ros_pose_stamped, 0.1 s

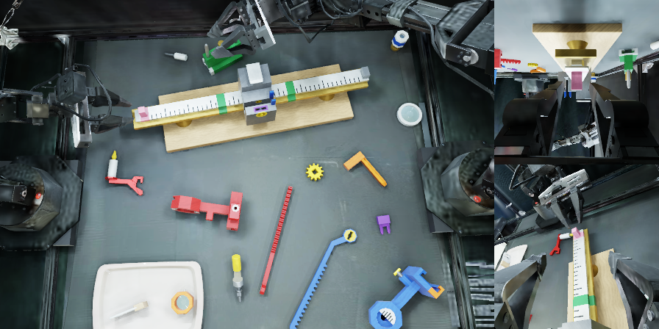R 264 62 205, -29 92 -27, 87 13 -48, 65. L 170 255 105, 13 -87 -48, 99 15 0, 27. Camera -171 13 885, 27 -1 -96, -3 -100 0
right_pose: {position: {x: 0.2640, y: 0.0616, z: 0.2047}, orientation: {x: -0.623, y: -0.499, z: -0.220, w: 0.561}}
right_gripper: {position: 0.0650}
left_pose: {position: {x: 0.1702, y: 0.2549, z: 0.1052}, orientation: {x: 0.562, y: 0.653, z: -0.332, w: 0.385}}
left_gripper: {position: 0.0265}

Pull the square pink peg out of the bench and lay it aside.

right_pose: {position: {x: 0.2643, y: 0.0628, z: 0.2225}, orientation: {x: -0.614, y: -0.500, z: -0.232, w: 0.565}}
left_pose: {position: {x: 0.1723, y: 0.2465, z: 0.1033}, orientation: {x: 0.565, y: 0.649, z: -0.331, w: 0.387}}
left_gripper: {position: 0.0255}
